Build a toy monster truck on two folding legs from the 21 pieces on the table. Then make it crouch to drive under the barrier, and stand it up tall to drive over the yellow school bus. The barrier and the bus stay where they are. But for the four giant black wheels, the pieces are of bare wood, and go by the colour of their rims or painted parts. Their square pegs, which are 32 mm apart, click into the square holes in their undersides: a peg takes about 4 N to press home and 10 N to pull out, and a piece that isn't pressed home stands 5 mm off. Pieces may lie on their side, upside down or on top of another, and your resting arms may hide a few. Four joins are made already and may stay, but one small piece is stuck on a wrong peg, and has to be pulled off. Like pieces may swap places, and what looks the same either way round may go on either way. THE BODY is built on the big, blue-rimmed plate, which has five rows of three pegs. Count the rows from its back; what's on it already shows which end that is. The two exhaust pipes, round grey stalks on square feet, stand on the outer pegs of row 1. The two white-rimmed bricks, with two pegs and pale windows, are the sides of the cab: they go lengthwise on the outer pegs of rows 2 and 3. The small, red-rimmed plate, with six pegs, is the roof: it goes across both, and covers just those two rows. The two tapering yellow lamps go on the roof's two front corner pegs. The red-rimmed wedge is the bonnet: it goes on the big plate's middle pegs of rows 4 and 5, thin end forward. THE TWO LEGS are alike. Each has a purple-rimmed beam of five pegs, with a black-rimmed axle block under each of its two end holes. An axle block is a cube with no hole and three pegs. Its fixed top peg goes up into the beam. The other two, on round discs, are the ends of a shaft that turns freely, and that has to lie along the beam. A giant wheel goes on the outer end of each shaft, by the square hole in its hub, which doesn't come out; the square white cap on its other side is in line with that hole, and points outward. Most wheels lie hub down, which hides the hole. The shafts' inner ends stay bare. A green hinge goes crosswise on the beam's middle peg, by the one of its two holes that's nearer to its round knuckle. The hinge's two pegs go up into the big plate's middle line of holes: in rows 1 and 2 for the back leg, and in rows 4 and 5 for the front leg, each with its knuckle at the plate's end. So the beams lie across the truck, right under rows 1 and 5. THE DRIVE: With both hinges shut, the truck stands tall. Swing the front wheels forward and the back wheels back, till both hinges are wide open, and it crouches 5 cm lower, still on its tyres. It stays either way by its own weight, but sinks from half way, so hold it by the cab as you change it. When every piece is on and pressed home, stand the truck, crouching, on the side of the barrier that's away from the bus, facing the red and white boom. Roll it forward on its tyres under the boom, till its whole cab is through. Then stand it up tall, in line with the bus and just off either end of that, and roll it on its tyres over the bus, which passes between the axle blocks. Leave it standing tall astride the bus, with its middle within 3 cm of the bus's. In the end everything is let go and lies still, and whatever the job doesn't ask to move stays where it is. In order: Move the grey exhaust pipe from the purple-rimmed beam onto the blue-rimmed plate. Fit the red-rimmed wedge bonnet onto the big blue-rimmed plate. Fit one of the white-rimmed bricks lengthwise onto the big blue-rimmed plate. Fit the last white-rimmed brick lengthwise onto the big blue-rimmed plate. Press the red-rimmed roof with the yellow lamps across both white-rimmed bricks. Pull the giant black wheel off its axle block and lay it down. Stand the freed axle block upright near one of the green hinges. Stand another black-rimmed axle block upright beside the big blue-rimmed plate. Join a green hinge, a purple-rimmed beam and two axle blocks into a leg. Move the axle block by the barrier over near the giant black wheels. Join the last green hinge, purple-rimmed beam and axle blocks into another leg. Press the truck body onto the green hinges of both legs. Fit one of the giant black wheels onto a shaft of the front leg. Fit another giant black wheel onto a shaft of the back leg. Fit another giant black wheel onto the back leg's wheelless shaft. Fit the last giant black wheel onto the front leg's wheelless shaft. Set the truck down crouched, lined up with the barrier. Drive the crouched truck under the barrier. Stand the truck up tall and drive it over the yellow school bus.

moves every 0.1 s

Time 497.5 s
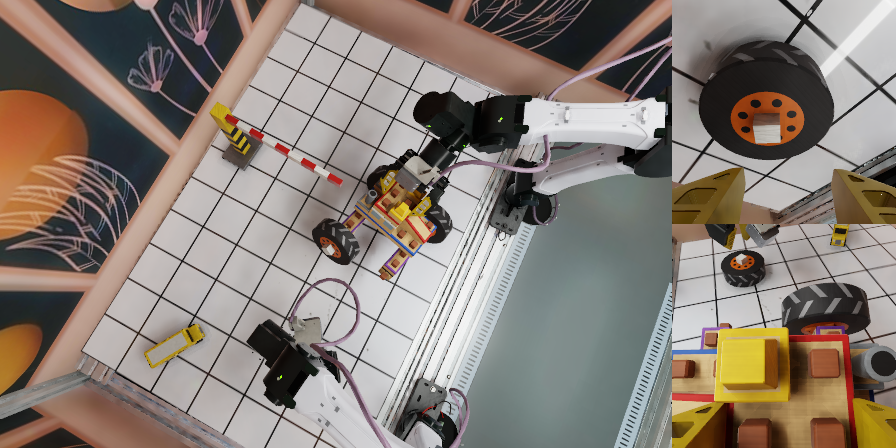C579 R534679296443550434425501566063 L495706209511598482598492516041

R509527508504504487490 L486509493494500504500
R509528508504504487490 L490508494495500502500
R509528508504504487490 L494506496497500501500
R509528508504504487490 L497503498
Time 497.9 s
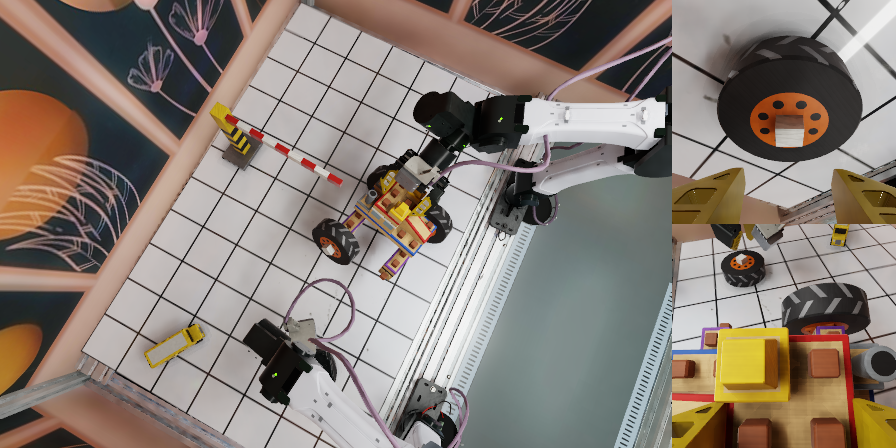C579 R534679296443550434425501566063 L492708207508597478598495517041

R509528508504504487490
R510528508504504487490
R510528508504504487490 L502500500
R510528508504504486490 L502500500
R510528508504504486490 L502500500
R509528508504504487490 L502500500
R509527508505504487490 L502500500
R509527508504504487490
R509528508504504487490
R509527508505504487490
R509527508504504487490
R509528508504504487490 L500507500501500500500
R509527508505504487490 L499514500501501501500
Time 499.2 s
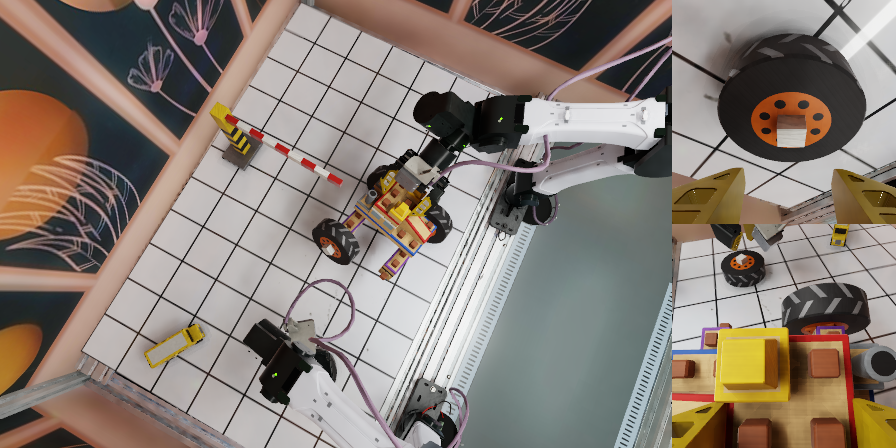C579 R534679296443550434425501566063 L492709207508597477598496517041

R509527508504504487490 L499518499
R509528508504504487490 L497518500503501503500
R509527508505504487490 L495516500503501503500
R509527508504504487490 L494514500503501503500
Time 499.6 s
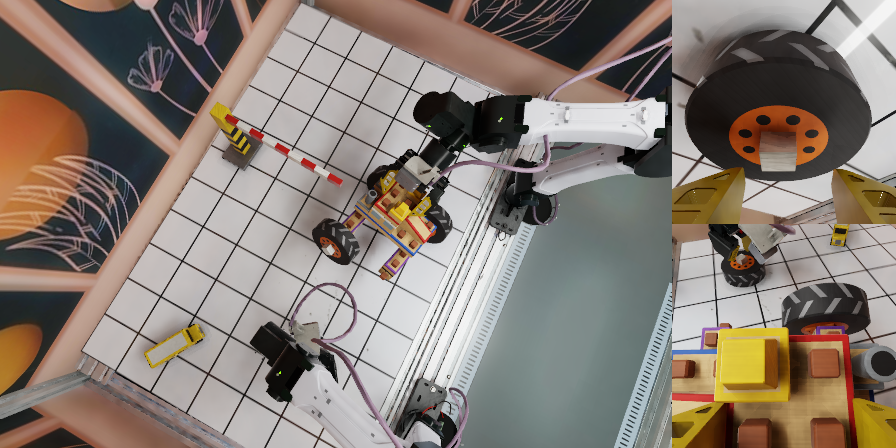C579 R534679296443550434425501566063 L494715205510597476598494518041

R509527508504504487490 L493511501503501503500
R509527508505504487490 L494511501502501503500
R509527508505504487490 L495509501502501502500
R509527508504504487490 L496508500
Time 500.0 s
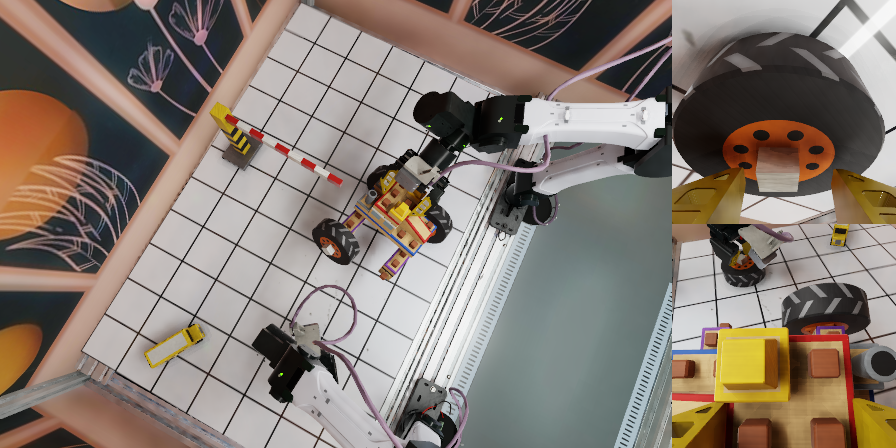C579 R534679296443550434425501566063 L494718204510597477598495518041

R509527508504504487490 L496505501
R509527508505504487490 L495502502
R509527508505504487490 L495500503
R509527508504504487490 L495500503
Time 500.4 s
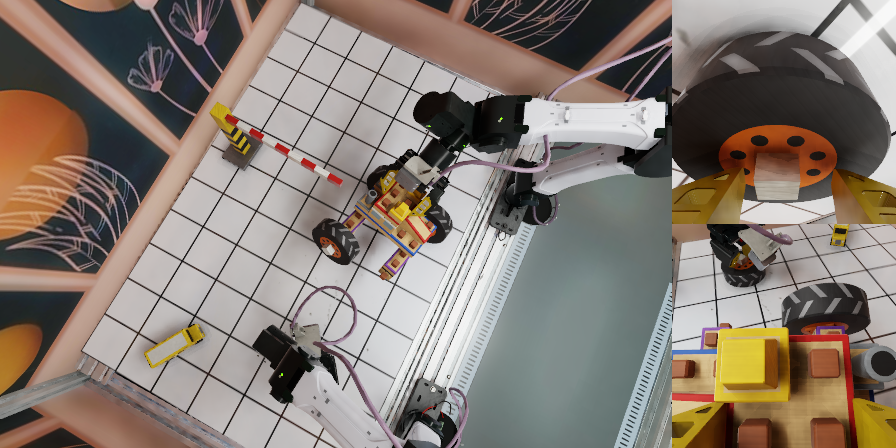C579 R534679296443550434425501566063 L495719204510597477598495518041

R509527508504504487490 L495500503
R509527508504504487490 L495500503
R509527508505504487490 L496500502
R509527508504504487490 L497499501
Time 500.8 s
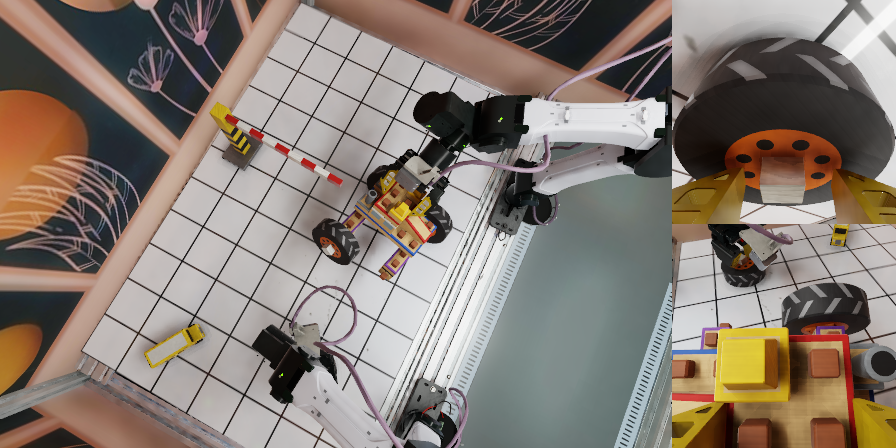C579 R534679296443550434425501566063 L494720204508597478598495517041

R509527508504504487490 L498499501
R509527508504504487490
R509527508505504487490 L499499501500500500467
R509527508505504487490 L500499501500500500467
